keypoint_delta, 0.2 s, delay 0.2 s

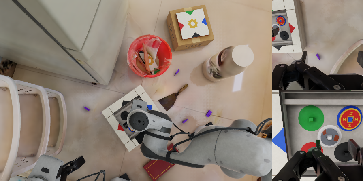R 45 975 -32, 0 100 0, -81 0 -58, 53. L -205 699 -193, 12 99 7, -86 14 -48, 88. Camera 1100, 5 99 12, 100 -5 0

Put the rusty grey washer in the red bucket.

R501502501505500503497500498 L500500500500500500500500500
